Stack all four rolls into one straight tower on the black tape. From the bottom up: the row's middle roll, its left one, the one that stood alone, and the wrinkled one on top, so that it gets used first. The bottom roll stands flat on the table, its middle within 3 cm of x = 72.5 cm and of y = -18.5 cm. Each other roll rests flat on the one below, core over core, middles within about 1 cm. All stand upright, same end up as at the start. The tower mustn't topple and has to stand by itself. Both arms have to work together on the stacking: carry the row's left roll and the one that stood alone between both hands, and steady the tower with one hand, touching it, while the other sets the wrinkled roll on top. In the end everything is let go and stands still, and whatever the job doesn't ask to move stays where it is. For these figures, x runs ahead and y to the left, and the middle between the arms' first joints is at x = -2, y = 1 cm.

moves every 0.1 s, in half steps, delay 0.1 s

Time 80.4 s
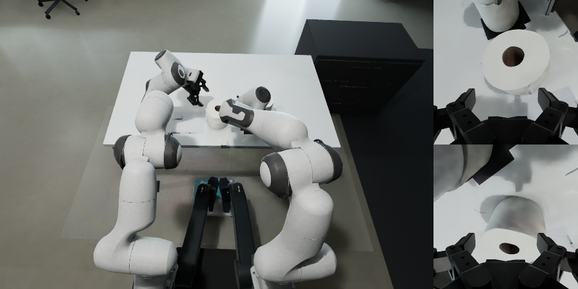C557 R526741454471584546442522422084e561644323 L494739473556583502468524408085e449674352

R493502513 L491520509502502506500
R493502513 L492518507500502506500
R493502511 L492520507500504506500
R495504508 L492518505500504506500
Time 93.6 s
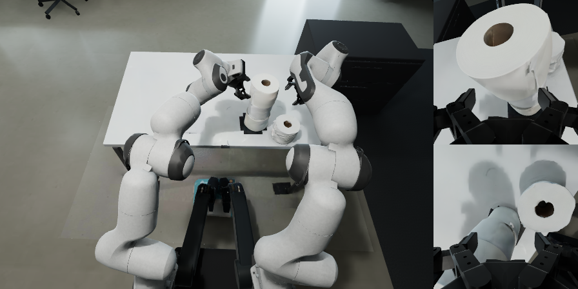C557 R596713454476596518537526411078e581647326 L548710463571568519498529404085e462658340

R530516462510448471500 L511498509503510478500
R528530446510450469494 L511496509501506482500
R527542428510450469494 L511494509501502486500
R524550414510450469492 L511494509501500488500
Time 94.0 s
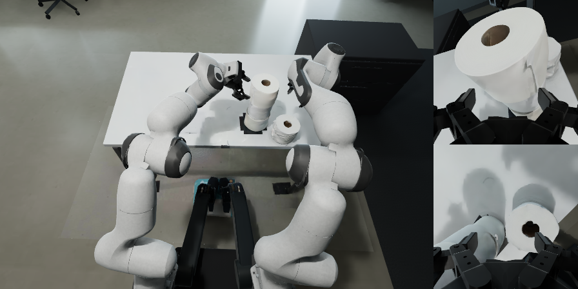C557 R602717451488598517561521423075e580646324 L548711463576563516495530405085e460659342

R522552406508450469500 L511496509499500490500
R511534419507462480500 L509496509499500490500
R507532425505464482500 L507498508499500492500
R506528435505466482500 L504502506
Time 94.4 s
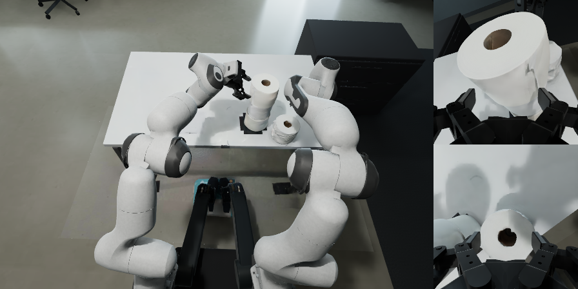C557 R607726443499598519577513438070e579641317 L549710463579560515495531405085e460660342

R506530441507466482500 L500502504
R501522452505474488500
R499520458503476490500
R500516464503478490500
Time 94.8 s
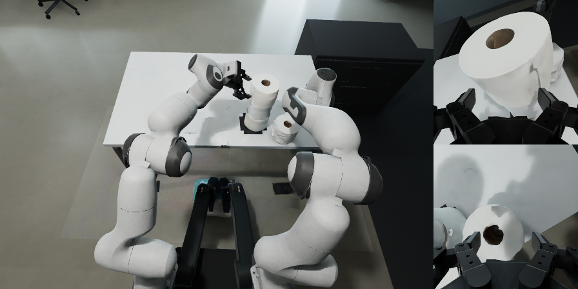C557 R609731438505598522585507448070e578638313 L549710464580558515496531405085e460661343

R500514470503478490500
R498514472503480490500
R498514472503482492500
R496508474502486494500
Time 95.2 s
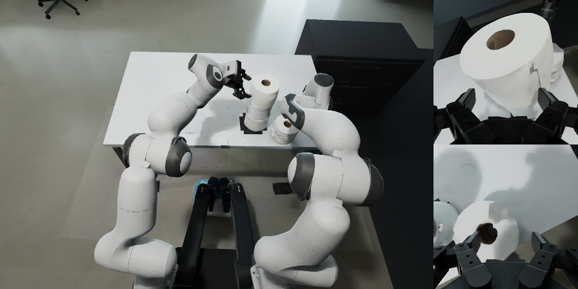C557 R610734436508597523589503454070e577638312 L549710464580558515496531405085e460661343

R494506476502486496500
R495506478502486494500
R493506480504486494500
R493502480502488496500
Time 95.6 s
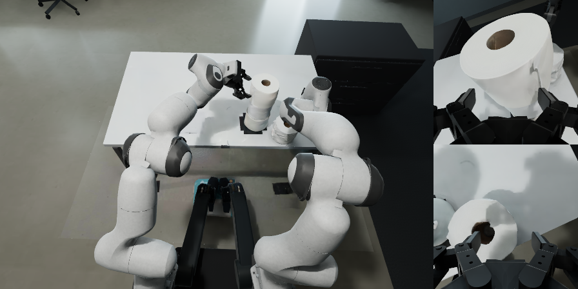C557 R610736435510597524590501457070e577637312 L549710464580558515496531405085e460661343

R491500481502490498500
R493494480502492500500
R493492482502492500500
R493492482500492500500
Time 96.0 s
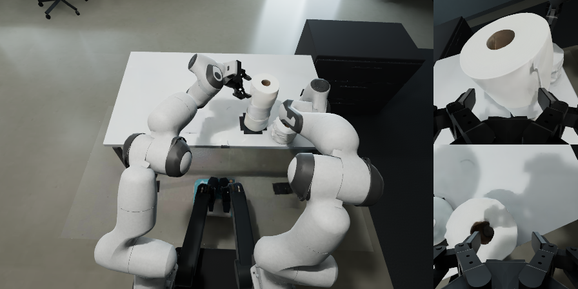C557 R610737435511596525591500459070e577637312 L549710464580558515496531405085e460661343

R493492482500492500500
R493494482
R495496486
R495498492
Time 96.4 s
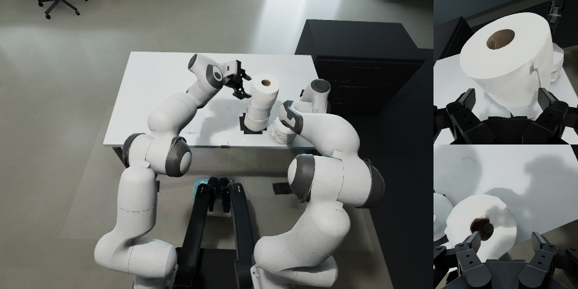C557 R610736433511596525592499462070e577637310 L549710464580558515496531405085e460661343

hold
hold
R500504506
R500502506
